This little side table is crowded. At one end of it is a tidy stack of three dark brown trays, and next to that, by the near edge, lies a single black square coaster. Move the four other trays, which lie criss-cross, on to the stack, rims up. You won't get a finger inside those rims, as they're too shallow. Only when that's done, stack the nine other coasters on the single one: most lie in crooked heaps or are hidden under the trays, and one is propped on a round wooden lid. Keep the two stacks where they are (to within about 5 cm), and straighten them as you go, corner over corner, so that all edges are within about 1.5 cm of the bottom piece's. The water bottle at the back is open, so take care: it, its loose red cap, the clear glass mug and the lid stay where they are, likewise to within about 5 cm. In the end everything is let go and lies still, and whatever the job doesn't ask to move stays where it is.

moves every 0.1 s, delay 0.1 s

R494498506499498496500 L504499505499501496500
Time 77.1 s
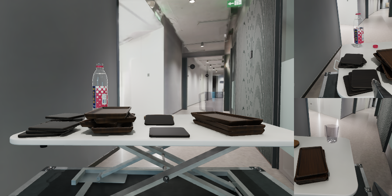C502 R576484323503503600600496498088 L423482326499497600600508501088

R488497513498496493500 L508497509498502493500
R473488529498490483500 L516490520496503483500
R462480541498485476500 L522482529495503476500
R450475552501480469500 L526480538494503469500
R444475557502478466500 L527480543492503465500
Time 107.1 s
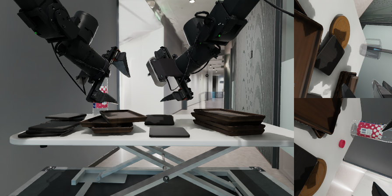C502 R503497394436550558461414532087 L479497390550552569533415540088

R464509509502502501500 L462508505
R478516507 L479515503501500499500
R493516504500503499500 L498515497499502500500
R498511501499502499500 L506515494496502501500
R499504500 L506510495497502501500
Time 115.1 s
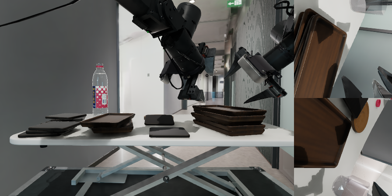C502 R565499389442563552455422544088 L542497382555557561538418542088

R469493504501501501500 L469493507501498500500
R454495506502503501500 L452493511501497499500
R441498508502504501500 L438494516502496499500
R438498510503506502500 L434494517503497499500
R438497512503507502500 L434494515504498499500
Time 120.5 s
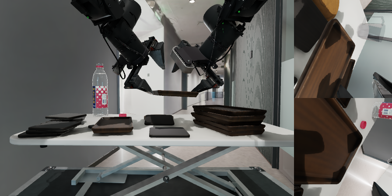C502 R529494391448567554454426549088 L511491387554560559540420544088

R537492489497488506500 L575484487503509493500
R536491489498489507500 L574485488503507494500
R530497488498489507500 L565491489502505495500
R525501488498490508500 L556497490500503496500
R508507488498491508500 L538503493500502496500
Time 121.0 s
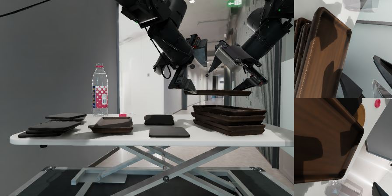C502 R556494391449569552452427549088 L540491384561557556542418538088

R495511489499491509500 L525507495501501496500
R485511491499492508500 L514505499501501496500
R482508492499492508500 L511500501503501495500
R482503492500493507500 L509495501503500494500
R483502493500494507500 L508494501503500495500
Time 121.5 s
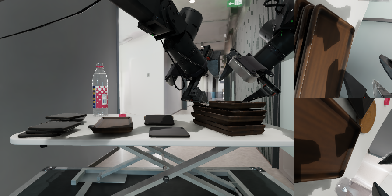C502 R562501390448569550451427549088 L546499383560559554543419540088

R486501494500494507500 L506493501503500496500
R488500494499495506500 L504497501502500497500
R491501494499496505500 L501498500
R493501495499496503500 L498499500500499499500
R497500496499497503500 L496496500
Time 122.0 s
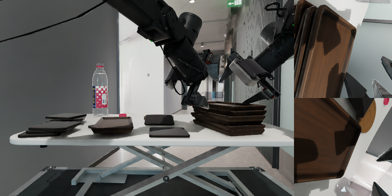C502 R562502391447567552451426547088 L546501383560557555542418539088

R500499497499497503500 L493494500
R503495498499498502500 L491491500
R506492499 L490483501
R504487498 L492475502
R502484497 L495471502
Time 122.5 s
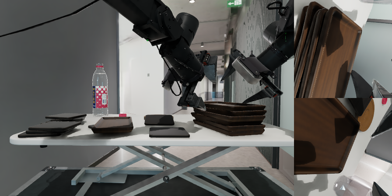C502 R564500391446567551452426546088 L543501382560559554543419541088

R498489496499498502500 L497478501
R497494496499498502500 L498485501
R497498496 L499490502
R497497496 L499491502
R498497497 L499492502
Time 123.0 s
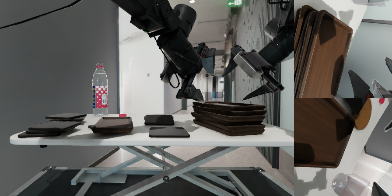C502 R565497391446567551452426547088 L543496382560558555542419540088

R498497497 L499495501
R498497498 L499497501
R499498498
hold
hold
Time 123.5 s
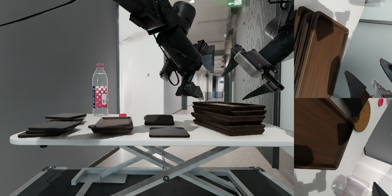C502 R564497391444567550452425547088 L543495383560557555541418540088

hold
R494496500 L494496501500498500500
R488493501501499500500 L488493502500497500500
R469493502502497501500 L468493506500492500500
R454495504502497501500 L451496511500488500500
R440497505503497501500 L436499515501484500500
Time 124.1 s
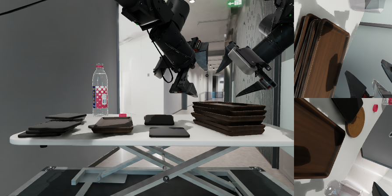C502 R557495391442565549451424543088 L535493383557558558540419542088

R435499506504497501500 L430499516501483499500
R434498508505498502500 L429499515501482499500
R435498509505498502500 L429499514501483499500
R435502509504498502500 L429500514501483499500
R435503509504498502500 L429501513501483499500
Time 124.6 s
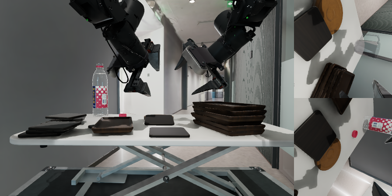C502 R525493392435560547450420533088 L501492389540557571527418551088

R435503509504498502500 L428503513501482499500
R435504509504498502500 L428505512501483500500
R441516509504499502500 L435517511500484500500
R446527508504499502500 L441527510500486500500
R466536508 L461536506500490500500
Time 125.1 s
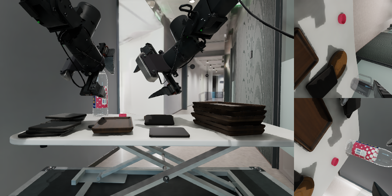C502 R494496394430555545451417525088 L468495394520556580512417555088

R482537507 L479538504500495500500
R494526503500502500500 L497531499498499500500
R497518499498501499500 L504522495496501501500
R497508498 L504511497
R498506499 L503509497
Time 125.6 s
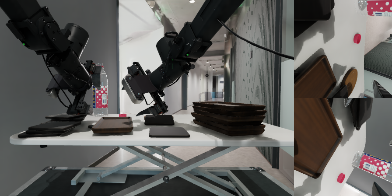C502 R486508394429555544450417524088 L460506395515557581509418557088

R499505500 L501509498
R500505501 L501509498
R500505501 L501508498
R500505501 L501508498
R500504501 L501507498
R500502501 L501505499
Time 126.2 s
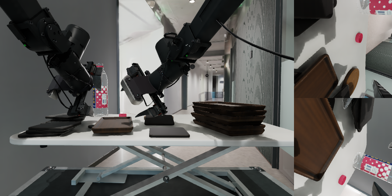C502 R486509393429556544450417525088 L461508394515558580510419557088

L501503499
hold
hold
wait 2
R500504496498500499500 L501504496498500500500
R499508492495499497500 L503509493496501501500
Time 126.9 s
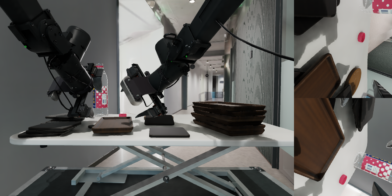C502 R486510394430556544450417525088 L461509394515559579510419558088

R499512487493499496500 L504513489493501502500
R499514485492499496500 L504514488492502503500
R498510487494499497500 L505510490494502502500
R496505490496498498500 L506504494498502501500
R493501492498498499500 L510499497
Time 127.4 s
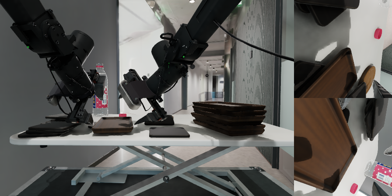C502 R485514388432562538446422531088 L463514389515567573514426565088

R491499491499497500500 L512498497500502500500
R490496492500497501500 L512495499501503498500
R488493491500495503500 L514493499501504496500
R486491490500494504500 L516491499501505494500
R483489489500494504500 L519490500502506494500
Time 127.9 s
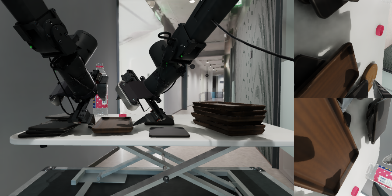C502 R484515387433563538445423532088 L464514388515567573515426565088

R483483488499494505500 L520484499502506493500
R483477488499493505500 L521477499502506493500
R486463488499493505500 L525464499502506493500
R488452487500493506500 L529453500502506493500
R502442487501493506500 L542445500503506493500
R513439487500492506500 L552442498503506493500
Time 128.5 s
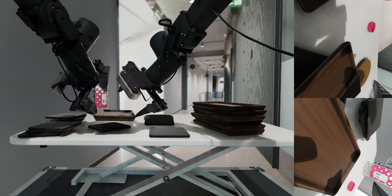C502 R486507388434565538444424533088 L467505389515568572515426566088

R526447487499492506500 L567450494503510492500
R531455485498492506500 L573458492504513492500
R536468485497493505500 L578471490505518492500
R539478486496495503500 L582479487507523492500
R540484488496496503500 L584483485509528491500
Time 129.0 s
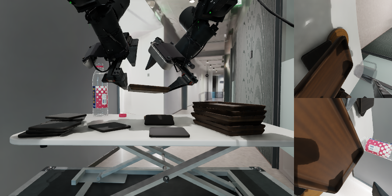C502 R509492389437567539444426537088 L490488388525563574520422559088

R542487490496497502500 L585482486511531490500
R543490490495498502500 L583480487511530489500
R542492490495498503500 L582479487512529489500
R542491490496497504500 L579479488510525489500
R542490491497496505500 L578479488509521490500
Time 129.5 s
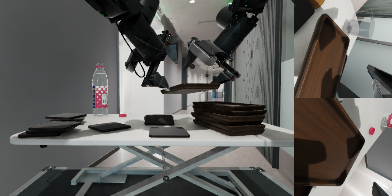C502 R538492390446574540442433546088 L521488384555553565533415541088

R536493490498495506500 L569485489506514492500
R529499491498494507500 L560492490504509494500
R511509491498493507500 L541503492502505496500
R497514491498493508500 L527508494502503496500
R486511492499493508500 L515504497502502495500
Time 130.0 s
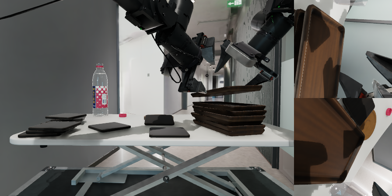C502 R560494389449576540442435549088 L544491382565548559535413533088

R483507493500494509500 L511497499503502494500
R483503493500494508500 L510493498503502495500
R484501494500495508500 L509494498503502495500
R487498495500495507500 L507496499503502496500
R489498495500496506500 L505498500503501497500
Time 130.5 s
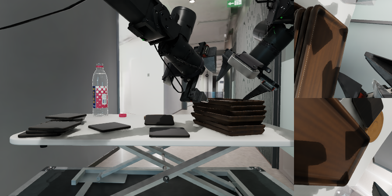C502 R561500390449576541441434548088 L545496383564548560535412534088

R492499495499497504500 L502499500
R495499496499497503500 L500499500501500499500
R498497496499498503500 L498496500
R501497497499498502500 L495493501
R505494498 L492489500
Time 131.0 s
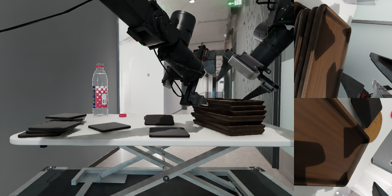C502 R561500390447575541442434547088 L544498382564548560535413534088

R507491499 L491481501
R505487498 L493474501503500498500
R502483497 L495472501
R499488496 L497480501
R499495496 L499486501
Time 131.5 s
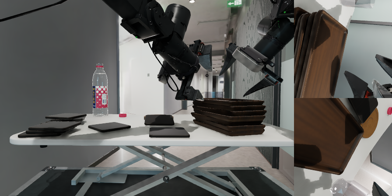C502 R564495391447575541442433546088 L542494382564548560534412534088

R499500496 L499490501
R499499497 L500490501
R498499497 L500489502
R498499497 L500489502
R499499498 L499491501
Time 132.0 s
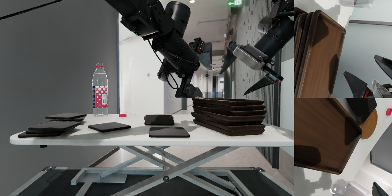C502 R563495390447575540442433547088 L542493382564548560534412533088

L499495500
L500497500
hold
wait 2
R492499499501500501500 L492501501499499501500
R484499499 L484501501
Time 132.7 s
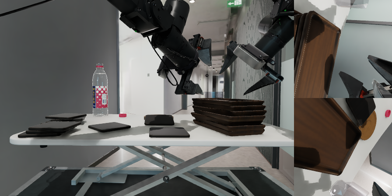C502 R563495390446574539442433547088 L541491382565547560534412532088

R464497499503502503500 L464501503498496503500
R449493500505503504500 L448500505498494504500
R437491501506504504500 L436499507498492505500
R434491502506505504500 L431499507498492505500
R433492502506506504500 L429501506497492505500
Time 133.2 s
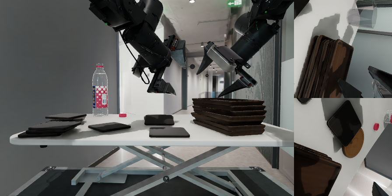C502 R541495387442570541446429544088 L520491383557553563536415539088

R433491502506507505500 L429503505497493506500
R433491502506507505500 L429505504496493506500
R433490502506507506500 L429505504495493506500
R433491502506507506500 L429505504495493506500
R434496502506507505500 L429506503495493506500
